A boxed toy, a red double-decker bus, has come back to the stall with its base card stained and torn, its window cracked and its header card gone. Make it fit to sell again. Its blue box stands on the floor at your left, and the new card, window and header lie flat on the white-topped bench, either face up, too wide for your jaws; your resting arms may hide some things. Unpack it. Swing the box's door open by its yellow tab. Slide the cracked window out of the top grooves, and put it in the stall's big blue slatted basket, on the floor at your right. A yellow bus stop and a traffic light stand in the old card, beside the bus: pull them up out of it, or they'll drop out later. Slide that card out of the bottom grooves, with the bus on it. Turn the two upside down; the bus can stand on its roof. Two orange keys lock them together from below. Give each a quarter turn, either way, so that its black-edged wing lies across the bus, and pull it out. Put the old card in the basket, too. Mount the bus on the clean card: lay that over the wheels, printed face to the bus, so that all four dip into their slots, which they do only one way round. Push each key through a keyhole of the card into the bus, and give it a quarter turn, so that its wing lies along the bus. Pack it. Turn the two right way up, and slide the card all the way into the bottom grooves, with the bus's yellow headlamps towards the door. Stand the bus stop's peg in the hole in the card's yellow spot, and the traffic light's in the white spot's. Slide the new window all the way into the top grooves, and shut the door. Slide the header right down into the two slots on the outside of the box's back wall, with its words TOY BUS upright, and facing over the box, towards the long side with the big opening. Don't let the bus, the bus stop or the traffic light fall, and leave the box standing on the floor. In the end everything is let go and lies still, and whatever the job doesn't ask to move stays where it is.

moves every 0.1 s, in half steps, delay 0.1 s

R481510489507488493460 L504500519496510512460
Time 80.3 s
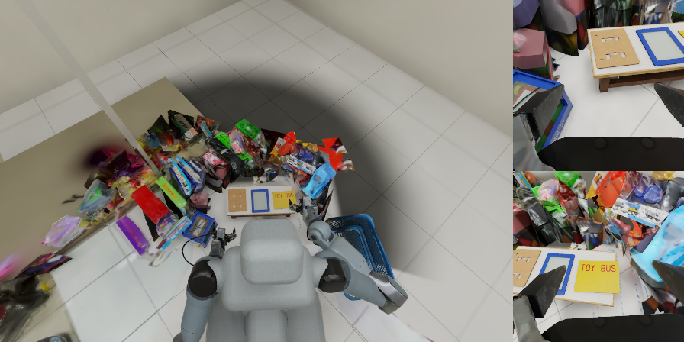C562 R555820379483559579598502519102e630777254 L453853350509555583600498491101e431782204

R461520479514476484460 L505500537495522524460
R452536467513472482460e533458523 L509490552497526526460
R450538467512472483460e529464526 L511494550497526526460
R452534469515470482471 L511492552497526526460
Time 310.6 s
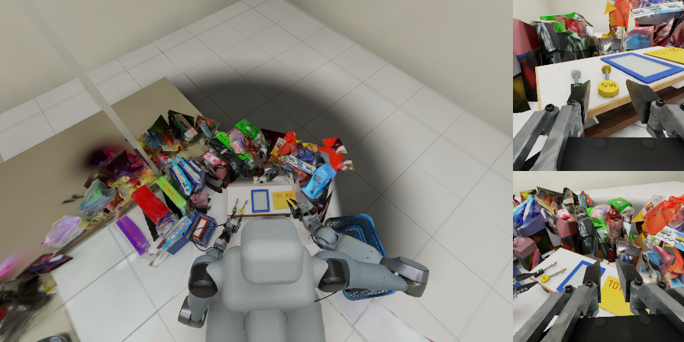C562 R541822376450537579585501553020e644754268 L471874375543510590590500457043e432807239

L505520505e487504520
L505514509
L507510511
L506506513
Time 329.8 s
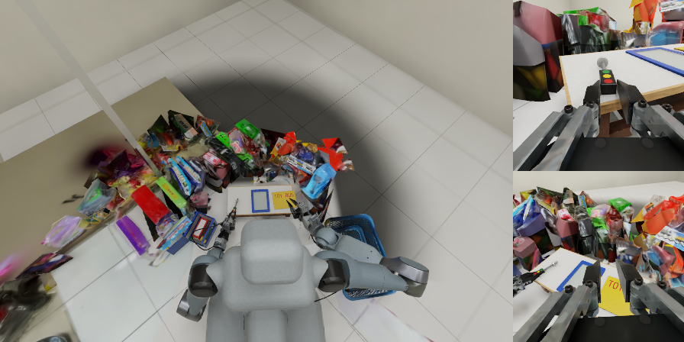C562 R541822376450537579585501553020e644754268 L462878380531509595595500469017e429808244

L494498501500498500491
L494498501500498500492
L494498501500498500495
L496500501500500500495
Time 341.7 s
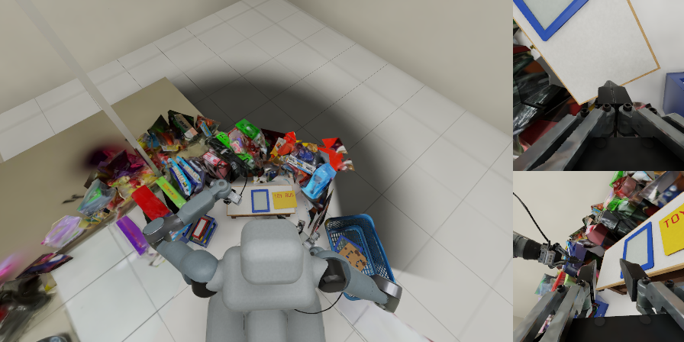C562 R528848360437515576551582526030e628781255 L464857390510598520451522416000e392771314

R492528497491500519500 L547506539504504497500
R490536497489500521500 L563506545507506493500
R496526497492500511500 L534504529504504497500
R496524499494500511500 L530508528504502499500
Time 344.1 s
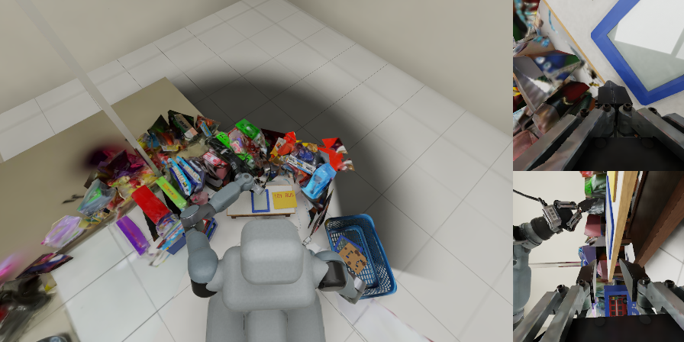C562 R521878362431501573501600499030e602805262 L502876419525591532444541428000e424782331

R499514504 L504514501
R500508502 L502508500
hold
hold
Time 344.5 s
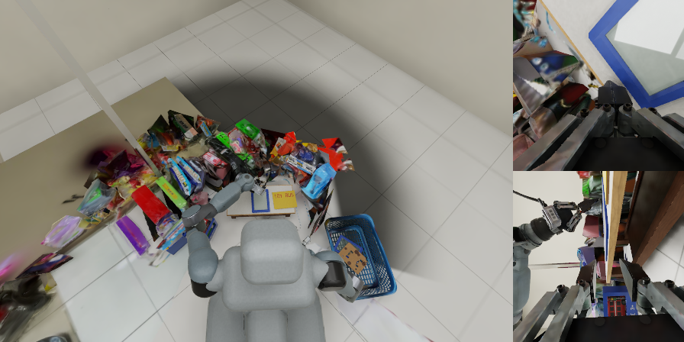C562 R520880362431501573500600499030e601806263 L503878420525591532444541427000e425783331

hold
L502506500
L502512500502502498500
L502516498
L498518498
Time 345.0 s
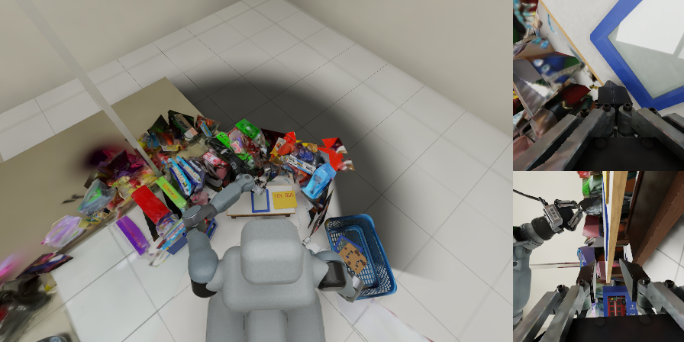C562 R520880362431501573500600499030e601806263 L503879420526591533444542428000e426784331

L500516500
L502514500
L498512498
L500500500500500500500
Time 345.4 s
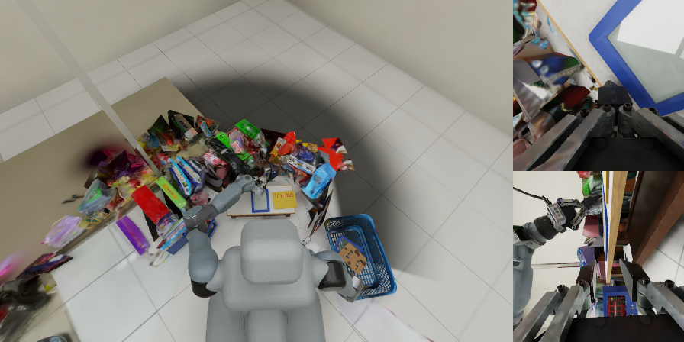C562 R520880362431501573500600499030e601806264 L504880421527590533444543429000e427784331

L500500500
L500500498
L498498498
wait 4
L497500496
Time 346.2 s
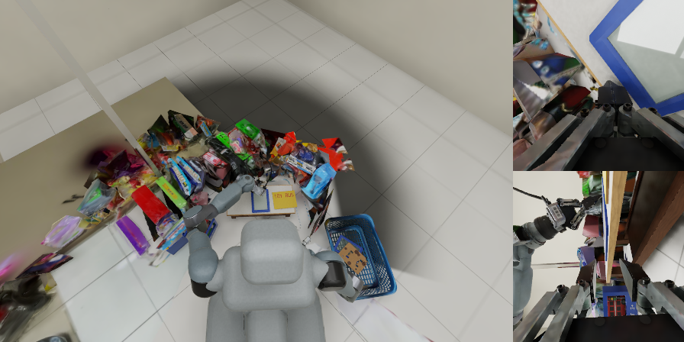C562 R520880362431501573500600499030e601806264 L504880421527590533444543429000e426784331

L495500489
L496502485498498502500
L498502486
L503500474
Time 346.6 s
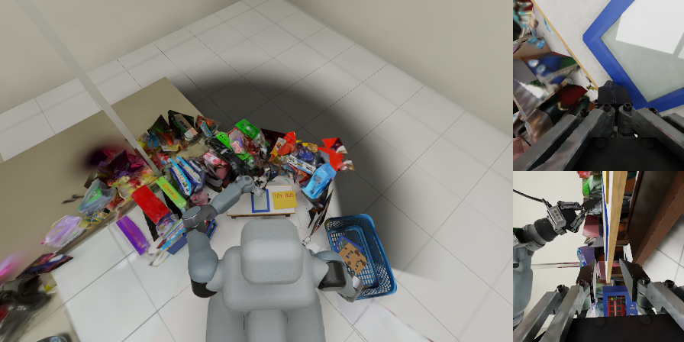C562 R520880362431501573500600499030e601806264 L503880419526591533444542428000e425784329

L501502462
L504502458
L505502475
L505502480
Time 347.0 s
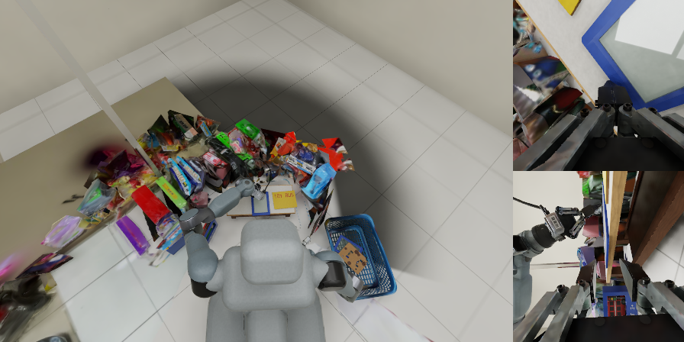C562 R520880362431501573500600499030e601806264 L504880413526591533445542428000e422785327

L501502480
L501502478
L503502480
L502502482
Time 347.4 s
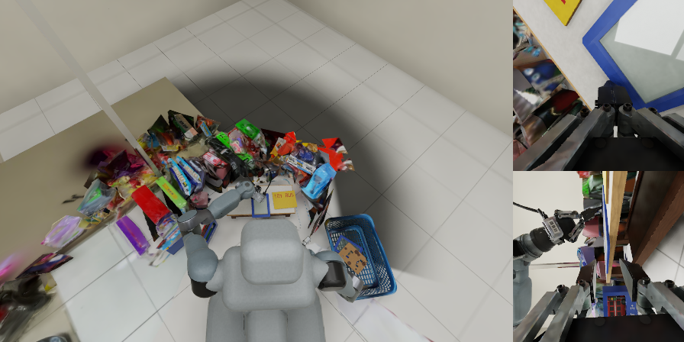C562 R520880362431501573500600499030e601806264 L504880410526591533445542428000e420786326

L503504480
L501504480
L500504484
L499506490
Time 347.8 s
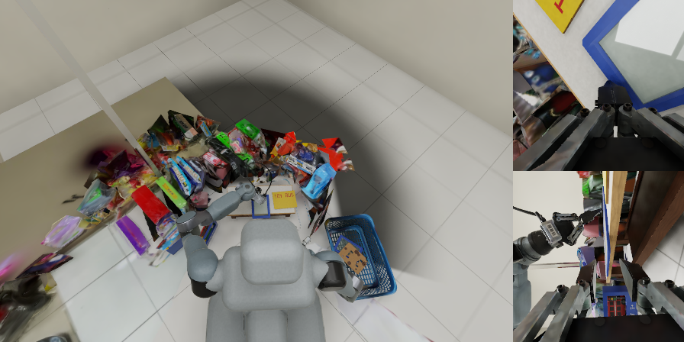C562 R520880362431501573500600499030e600806264 L504879407526591533445542428000e419786325

L499506494
L499506494
L499506494
L499506494
L499506494
L499506494
R486500516500500502500 L500496502
R473500533 L499486510
R471498538 L497456506
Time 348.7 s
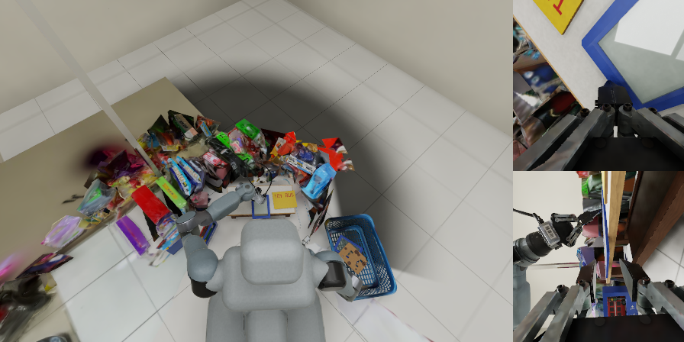C562 R518880365431500573499600499030e599807265 L504879407525591532444541428000e418785325

R478500531 L499428504
R478502527 L505412505
R486500516 L509440505
R495498505 L494446497503500496506
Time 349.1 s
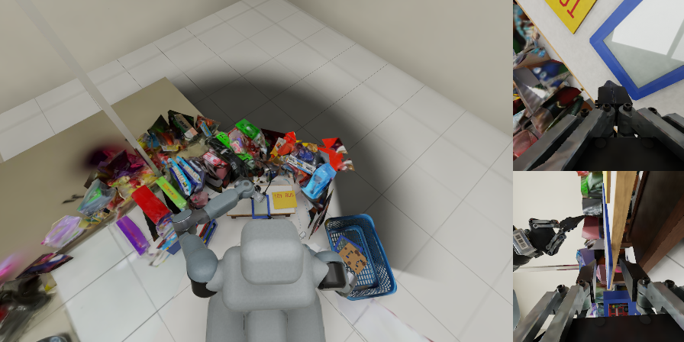C562 R513879371431500573499600499030e595808268 L503868406525591532444541428000e414782325

L476440487500496498506
L469428488503496496506
L491448495505500495505
R500502500500498500470 L481454491504498497527
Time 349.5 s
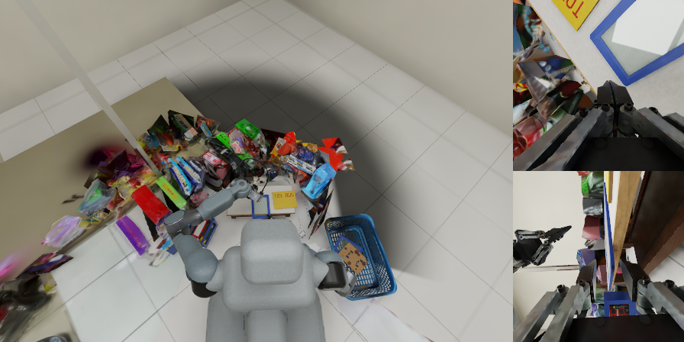C562 R513880371431500573499600499030e595809269 L497859402525591532446541427001e406778322

R500502500500498500470 L468448482503496496527
R502500502500500500481 L459442478503494494519
L477460489503496496505
L478460487503498496500
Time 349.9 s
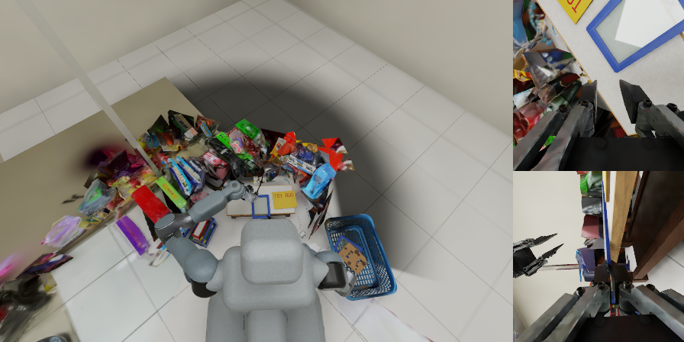C562 R513880370431501572500600499004e595809269 L490851397526591533449542425028e398775317

L468450480503496494500
L455442478505494495500
L478460485
L478460485503498496500e476492470
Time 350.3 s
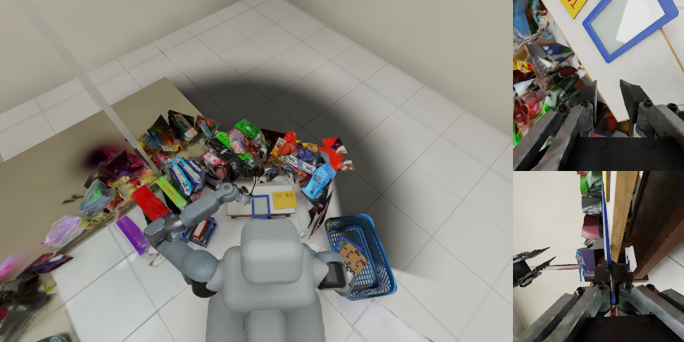C562 R513880370431500572499600499004e595809269 L483844392527590535451544424028e390771310

L469452476501496496500e467484461
L457444474503494494500
L476460487504496497500
R497458492504498497497 L465452477505496495500
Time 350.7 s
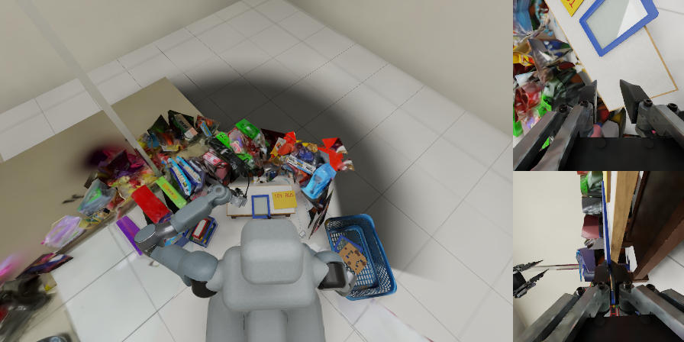C562 R513880370431500572499600499004e597808268 L476836387527589535455544423028e383766302

R494416483509496491497 L447434457503494492500
R486422482515494490497 L441434460505492495500
R478448485518494488497 L460444464505494495500
R480470487518494486497 L463450463503494494500
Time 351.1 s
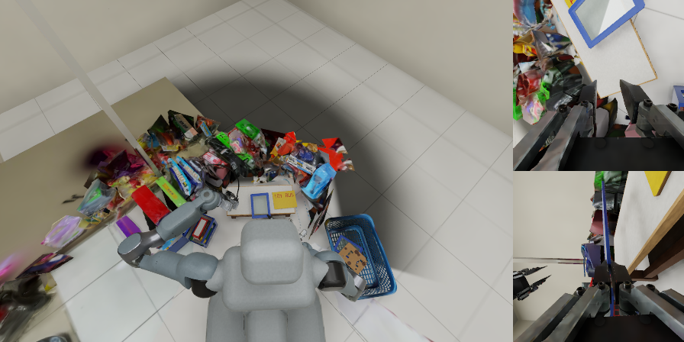C562 R512867368429500570508599508004e604804264 L465826377530588537460546421028e375756290

R487484490511496491497 L476464481504496497500
R487484490509496491497 L477468479504496497500
R485478488514494486497 L468462465503494494500
R484472486518492484497 L457456460505494495500
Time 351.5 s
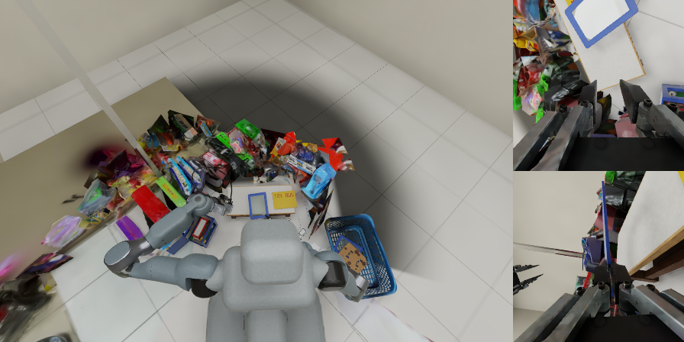C562 R509864366426500568516597518004e606802264 L458820370531587539466548419028e370745280

R487482490511496491497 L477470477
R487484492511496491497 L478474471503496496500
R483482488516494486497 L473468458503494494500
R483476488518494484497 L462466451503492496500
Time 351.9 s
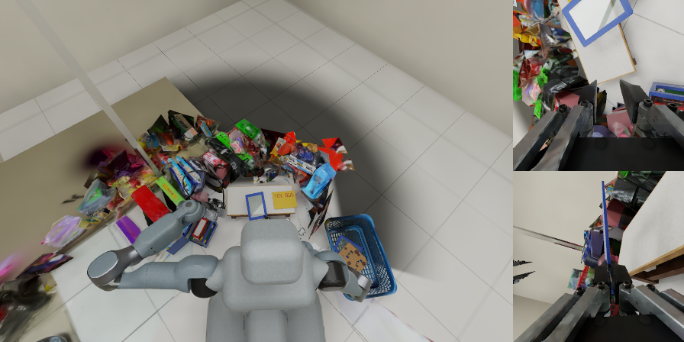C562 R507860364424499565524592529004e609801264 L451815363532585541471550419028e368730268

R489482492511496491497 L480478469
R487482492511494493497 L480484465501496496500
R485482490516494488497 L476480450503492492500
R483474492518494484497 L466480439503490494500e543372435
